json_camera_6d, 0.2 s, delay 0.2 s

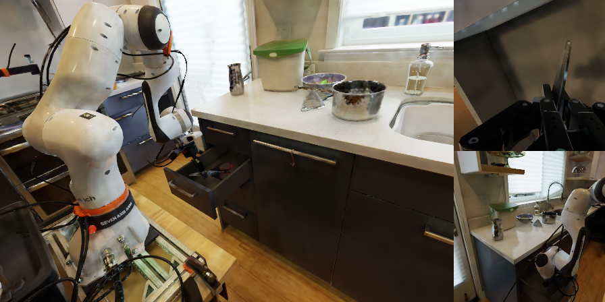R -106 116 1052, 47 87 15, -29 -1 96, 6. Camera 377, -14 -85 -51
{"arm": {"position": [-0.106, 0.116, 1.052], "rotation": [-0.837, 0.490, -0.243, -0.285, -0.011, 0.958], "gripper": 0.006}}

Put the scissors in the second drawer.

{"arm": {"position": [-0.101, 0.122, 1.057], "rotation": [-0.837, 0.498, -0.229, -0.269, -0.010, 0.963], "gripper": 0.000}}
